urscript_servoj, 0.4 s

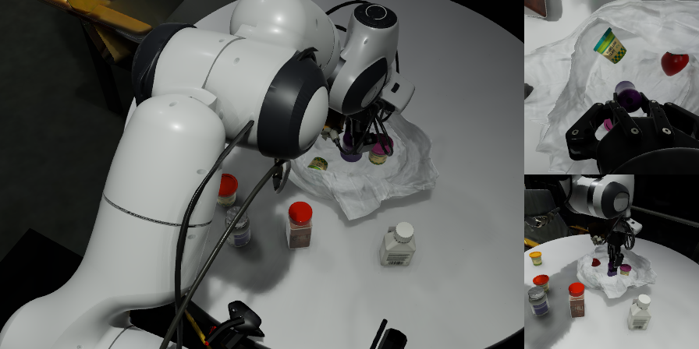R joints 7 46 -9 -97 9 144 40, 672 -18 53, 2 0 -100, 74 67 1, 44. Camera -90 -233 1101, 48 27 -83, 48 -87 0
servoj([0.1228, 0.8037, -0.1650, -1.6902, 0.1629, 2.5160, 0.6973])
rq_move(128)

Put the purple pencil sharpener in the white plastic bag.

servoj([0.1284, 0.8042, -0.1704, -1.6934, 0.1632, 2.4958, 0.7175])
rq_move(198)
